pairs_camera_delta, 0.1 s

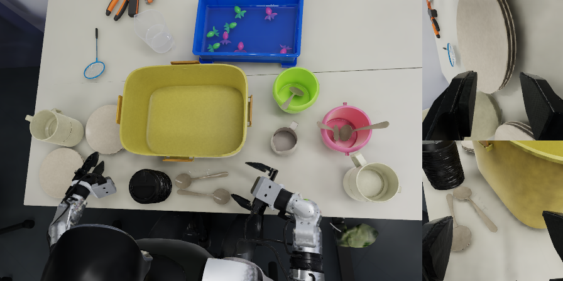R 77 100 757, -78 -32 54, 43 -90 9, 83. L -331 58 900, 23 -74 63, 12 66 74, 37. Camera 874, -18 -16 -97

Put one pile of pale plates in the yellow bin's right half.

L: position x=-1 y=-6 z=+3 rotation rx=+0.8 ry=-1.9 rz=+1.3 grip=-1
